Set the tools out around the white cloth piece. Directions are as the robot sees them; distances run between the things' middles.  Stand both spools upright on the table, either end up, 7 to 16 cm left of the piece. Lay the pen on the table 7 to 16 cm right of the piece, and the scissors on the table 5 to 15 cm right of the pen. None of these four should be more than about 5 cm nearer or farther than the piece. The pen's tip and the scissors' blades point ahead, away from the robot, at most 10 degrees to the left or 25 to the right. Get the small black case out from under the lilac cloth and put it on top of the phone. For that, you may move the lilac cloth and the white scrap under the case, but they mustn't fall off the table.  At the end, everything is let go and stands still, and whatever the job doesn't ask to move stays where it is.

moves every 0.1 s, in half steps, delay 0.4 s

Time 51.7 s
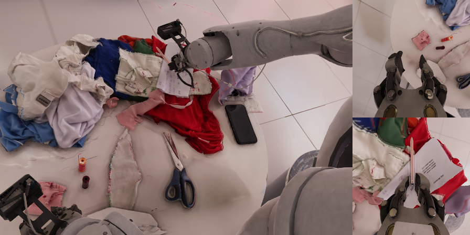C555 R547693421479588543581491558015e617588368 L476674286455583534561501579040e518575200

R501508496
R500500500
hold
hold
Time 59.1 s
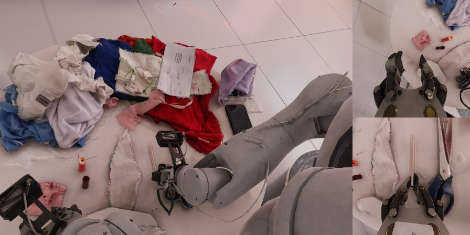C555 R540710332470587540595522523006e615613340 L476674286455583534561501579040e518575200

hold
hold
R501478498
R504456498
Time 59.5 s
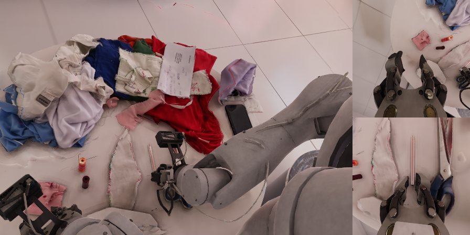C555 R540710332470587540595522523017e615612341 L476674286455583534561501579040e518575200

R524434512502496501500
R543424530502492501500
R557448545503490500500
R558474553504490501500
R563488554506488499500
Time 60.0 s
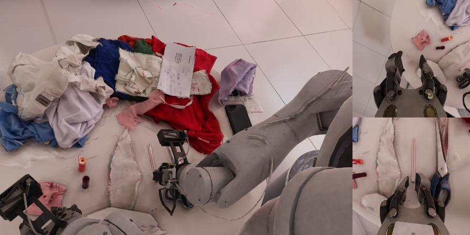C555 R542703331470586541594522525017e617611347 L476674286455583534561501579040e518575200

R540494538504492498500e512464545
R540496538504494498500e508458545
R543490543504488501500
R559492551506488499500
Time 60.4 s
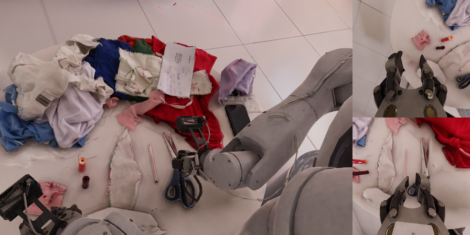C555 R553695339466585540592521533017e625607360 L476674286455583534561501579040e518575200

R541494539504494498500
R541494536503494500500
R547492540503490500500e525458537
R565494553504490498500e533450543
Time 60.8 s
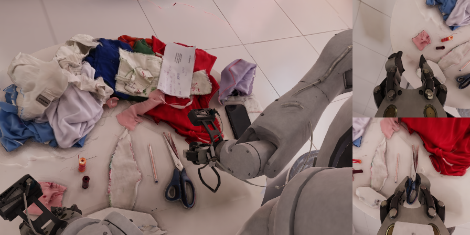C555 R560694345464585539590520538017e629601368 L476674286455583534561501579040e518575200

R539494539506492499500
R540494538504494498500
R548492539503490500500
R563492554506490499500
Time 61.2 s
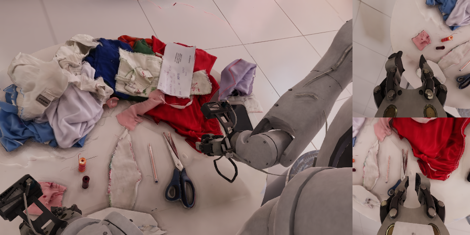C555 R570693353462584538587519545017e635595376 L476674286455583534561501579040e518575200

R542496537504494498500
R541496536503494500495
R547492540503490500495
R564494555504490498500
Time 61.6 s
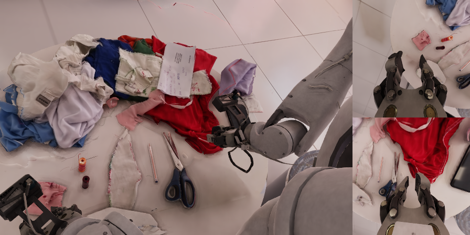C555 R579692360459583538584518552017e641588381 L476674286455583534561501579040e518575200

R540494538504494501500e537478514
R542496537506494499500e539482510
R550498540503492500500
R563500554504492498500
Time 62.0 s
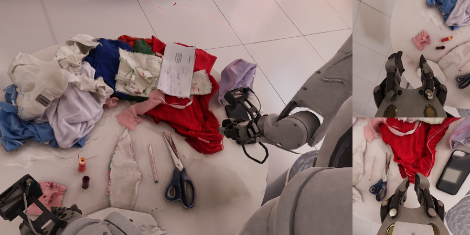C555 R588691367457582536580517558013e648582385 L476674286455583534561501579040e518575200

R541498539504496498500
R540500538504494498500
R545502541503490500500
R562504558506490499500e545474505
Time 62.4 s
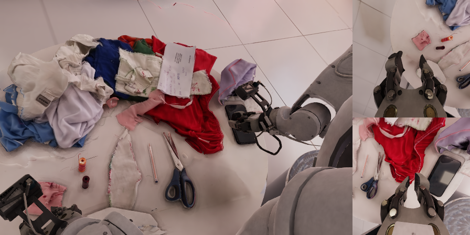C555 R597691375454581536576515563013e654576387 L476674286455583534561501579040e518575200

R539500542506494499500e535486502
R541504543504496498500
R544506545503492500500
R560510561507490497500
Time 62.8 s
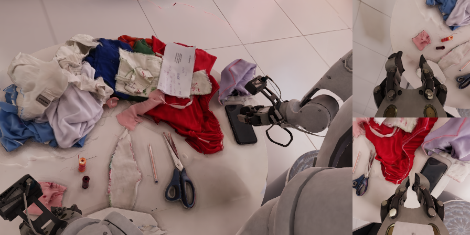C555 R603691381452581534572514568013e658572388 L476674286455583534561501579040e518575200

R537506541504494498500
R537506541504494498500e526496498
R541508546504490501500e531498497
R560512561506492499500
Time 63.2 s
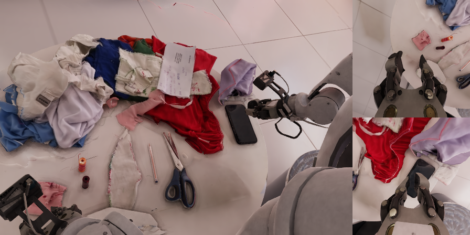C555 R612692389450580533568512572013e664569388 L476674286455583534561501579040e518575200

R537508541
R537508541504496498500
R542510544504490501500
R559514558506490499500
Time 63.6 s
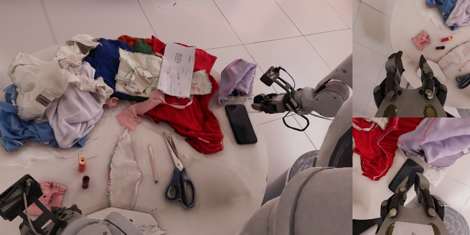C555 R620694397448580531563510577013e668568388 L476674286455583534561501579040e518575200

R540508538504494498500
R537510538504494498495e523510494
R541514543504490501495e526518494
R557516562507492500500
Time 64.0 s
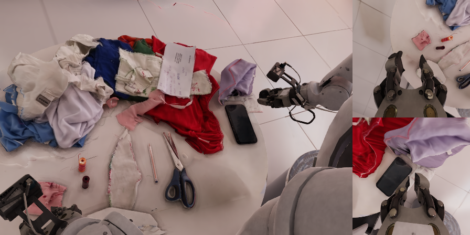C555 R629696406446579529557509582013e671568388 L476674286455583534561501579040e518575200

R537510538504494498500
R520522534504494498500
R506530533503490500500
R505534535506490499500
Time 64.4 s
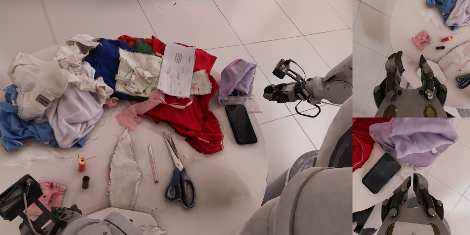C555 R636699414444578528551506586005e674571387 L476674286455583534561501579040e518575200

R502528528503492500500
R502520518503494500500
R499516516
R493516510502496501500
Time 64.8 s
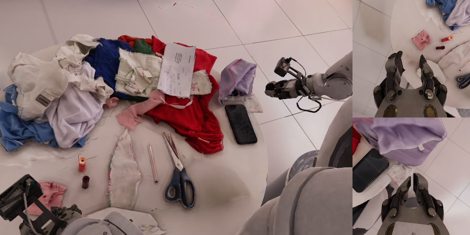C555 R639703421444578527547503588005e673577386 L476674286455583534561501579040e518575200

R491514509
R493512507500496500500
R493512507
R491512509503498500500
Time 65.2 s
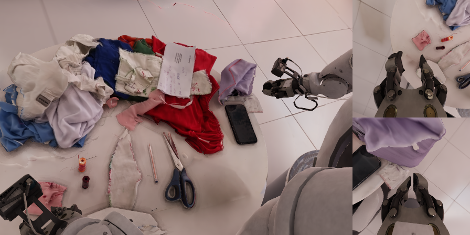C555 R639707424443578526544502590005e671583385 L476674286455583534561501579040e518575200

R493512507
R495506504
R496502502
hold
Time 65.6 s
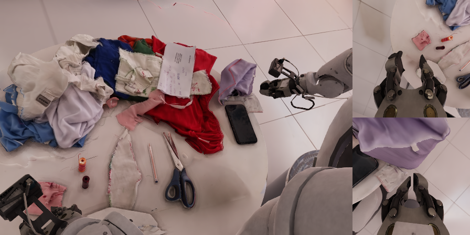C555 R638710426442578525542502591005e670586384 L476674286455583534561501579040e518575200

hold
hold
hold
hold
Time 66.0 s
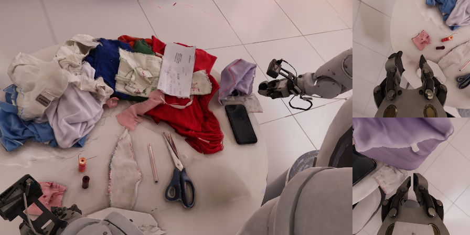C555 R637710426442578525542501591005e669588383 L476674286455583534561501579040e518575200

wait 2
R499504502
R497510505
R493520507
R489528509
R486522510500498500500
R485512511
R485500514500496500500
R484492513
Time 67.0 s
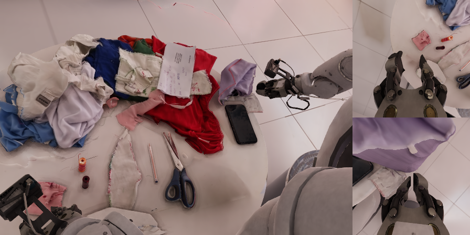C555 R636714428442578525542501591005e668591382 L476674286455583534561501579040e518575200

R486488512500496500500
R485486514
R488490514501496498500
R490492510
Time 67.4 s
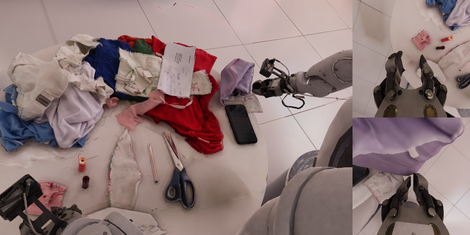C555 R634715430442578524540502591005e666595381 L476674286455583534561501579040e518575200

R495494504
hold
hold
hold
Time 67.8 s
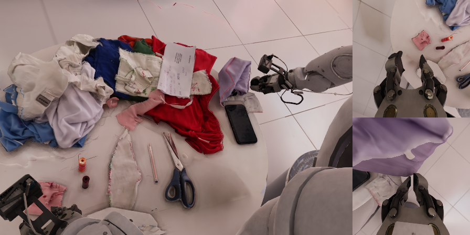C555 R631713432442578523539502592005e665594381 L476674286455583534561501579040e518575200

hold
R502504501
R503510502
R502516501
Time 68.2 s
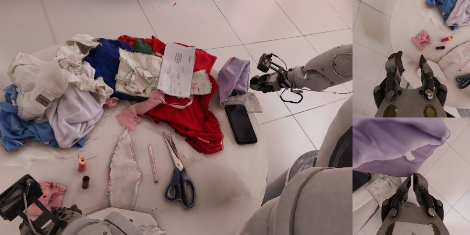C555 R631712432442578523538502592005e665594381 L476674286455583534561501579040e518575200

R497520500
R487514501500498500500
R478508500498496499500
R470502501
R469500503498496499500
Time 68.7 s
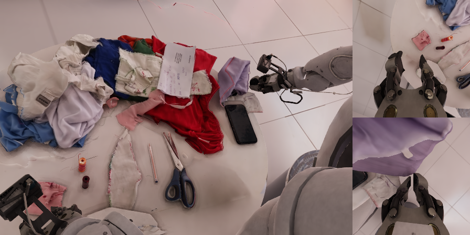C555 R631715433442578523538501592005e664596380 L476674286455583534561501579040e518575200

R470500501
R471498504501496498500
R472500502
R472498505500496497500
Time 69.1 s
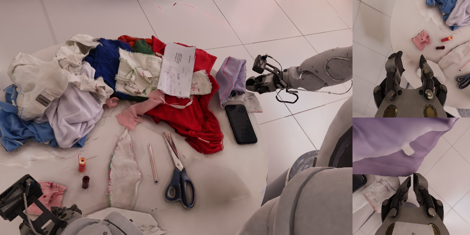C555 R627716433442579520536502593005e662598379 L476674286455583534561501579040e518575200

R481498503
R483498503
R483498503
R482498502500498500500
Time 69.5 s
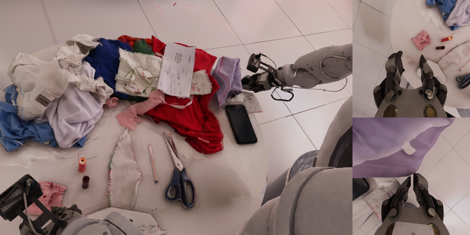C555 R622716433443580519533501594005e660599379 L476674286455583534561501579040e518575200

R487500501
R489500502
R487502501
R488500499
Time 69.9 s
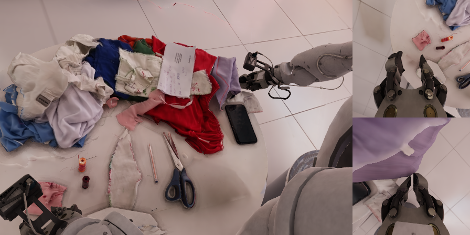C555 R619716433444581518532501595005e658599379 L476674286455583534561501579040e518575200

R494500498
hold
hold
R502496497500500497500
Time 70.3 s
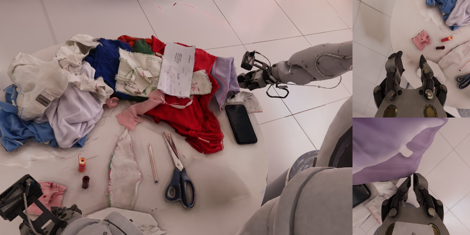C555 R618716434444581518532501595005e657599378 L476674286455583534561501579040e518575200

R508492496498500496500
R516478491495502489500
R524468487494504484500
R511456474492504480500
R502454462492504477500
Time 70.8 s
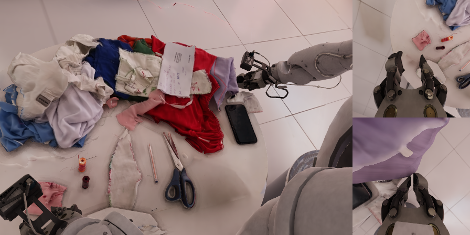C555 R618715433445581517532501595005e657595380 L476674286455583534561501579040e518575200

R490468454490504479500
R484482457490504479500
R485492462491502481500
R488494479497500490500e498486503
